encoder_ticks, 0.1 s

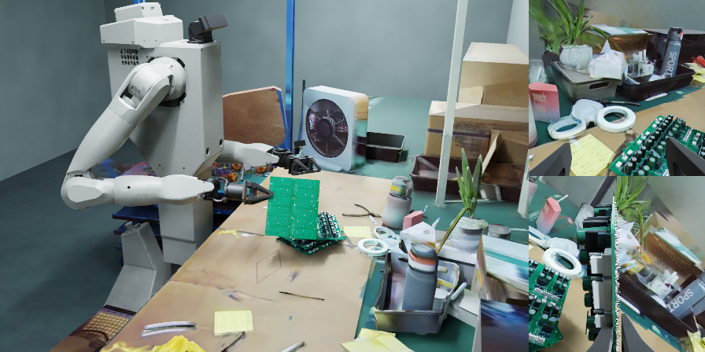R joints 33 -28 12 129 19 -8 -8, 417 -166 226, 96 26 -6, 25 -78 58, 6. L joints -24 14 3 -116 18 4 28, 481 178 210, 84 -54 0, -53 -84 7, 61. Camera 949 -1727 898, -31 89 -34, 94 33 0
2424,1726,2188,3513,2259,1958,1961,6,1772,2211,2079,723,2248,2091,2364,61

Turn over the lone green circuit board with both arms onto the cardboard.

2389,1743,2191,3516,2159,1976,2015,0,1790,2223,2075,739,2262,2073,2396,62
